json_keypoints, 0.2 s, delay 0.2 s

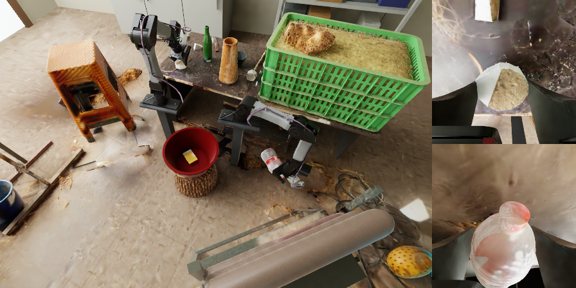R -36 -528 68, 6 9 -99, -74 67 1, 84. L 330 233 506, 50 -7 -86, -17 -99 -2, 70. Camera -767 -314 1318, 55 16 -82, 27 -96 -1
{"right": {"points": [-43.5, -537.8, 187.3, 1.9, -562.5, 67.2, -74.8, -492.7, 68.6]}, "left": {"points": [270.1, 242.0, 610.1, 322.4, 189.1, 505.7, 337.5, 277.7, 507.2]}}

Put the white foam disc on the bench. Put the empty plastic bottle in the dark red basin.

{"right": {"points": [-43.5, -537.5, 187.3, 0.1, -560.7, 67.3, -73.1, -494.3, 68.5]}, "left": {"points": [265.3, 240.3, 582.3, 317.6, 191.7, 478.8, 331.5, 265.7, 478.5]}}
